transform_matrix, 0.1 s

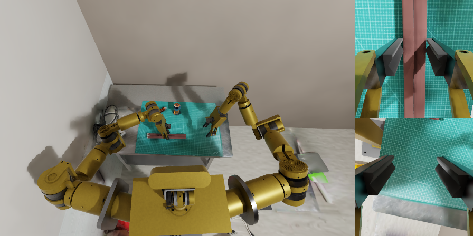R 417 -201 153, -4 25 -97, 99 13 0, 61. L 451 53 39, -2 -21 -98, -100 5 1, 35. Camera -123 11 1252, 51 -2 -86, -4 -100 0
right matrix: -0.128 0.991 -0.039 0.417 0.958 0.133 0.253 -0.201 0.255 -0.005 -0.967 0.153; gripper: 0.061
left matrix: -0.052 -0.999 -0.016 0.451 -0.977 0.054 -0.206 0.053 0.206 0.005 -0.978 0.039; gripper: 0.035

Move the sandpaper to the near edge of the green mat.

right matrix: -0.130 0.991 -0.039 0.417 0.958 0.135 0.254 -0.201 0.257 -0.004 -0.966 0.153; gripper: 0.062
left matrix: -0.068 -0.998 -0.019 0.411 -0.976 0.070 -0.206 0.046 0.207 0.005 -0.978 0.039; gripper: 0.020
